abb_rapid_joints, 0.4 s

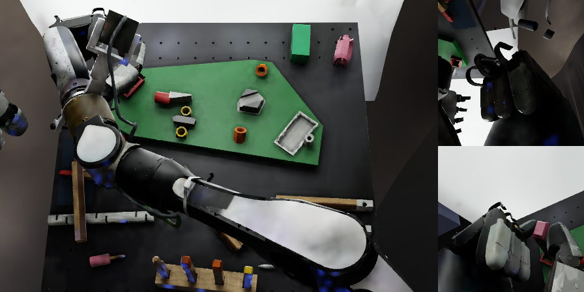R joints -15 -130 112 -88 -34 -48, 615 112 126, 44 -38 -81, -66 -75 -1, 15, tips 41 90 64, 42 50 70, 23 74 2, 36 73 -13, 47 71 -29. L joints 2 -59 95 10 60 11, 498 270 129, -2 -77 -64, 56 52 -65, 29, tips 35 -99 76, 32 -42 79, 25 -73 17, 41 -70 5, 56 -67 -8. Camera 153 -24 854, 38 1 -93, -4 -100 -3
T_ROB_R: MoveAbsJ [-14.7,-130.1,111.7,-87.9,-34.1,-48.3], vmax, fine, tool0;
T_ROB_R: g_MoveTo 14.6;
T_ROB_R: Set_thumb [41.0,89.8,63.9];
T_ROB_R: Set_index [42.4,49.5,69.6];
T_ROB_R: Set_middle [22.7,74.1,1.8];
T_ROB_R: Set_ring [35.9,73.0,-13.0];
T_ROB_R: Set_little [47.3,70.8,-28.9];
T_ROB_L: MoveAbsJ [2.5,-59.1,95.2,10.4,59.6,10.9], vmax, fine, tool0;
T_ROB_L: g_MoveTo 29.3;
T_ROB_L: Set_thumb [34.9,-99.1,76.3];
T_ROB_L: Set_index [32.1,-42.4,78.8];
T_ROB_L: Set_middle [25.5,-73.1,16.8];
T_ROB_L: Set_ring [40.8,-69.8,4.8];
T_ROB_L: Set_little [56.4,-66.7,-7.6];

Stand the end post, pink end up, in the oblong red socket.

T_ROB_R: MoveAbsJ [-15.8,-138.9,122.4,-88.1,-36.6,-51.4], vmax, fine, tool0;
T_ROB_R: g_MoveTo 0.0;
T_ROB_R: Set_thumb [41.0,90.2,64.0];
T_ROB_R: Set_index [42.4,49.4,69.6];
T_ROB_L: MoveAbsJ [2.5,-59.1,95.5,10.2,59.7,10.9], vmax, fine, tool0;
T_ROB_L: g_MoveTo 35.3;
T_ROB_L: Set_thumb [34.9,-98.6,76.2];
T_ROB_L: Set_index [32.1,-43.1,78.6];
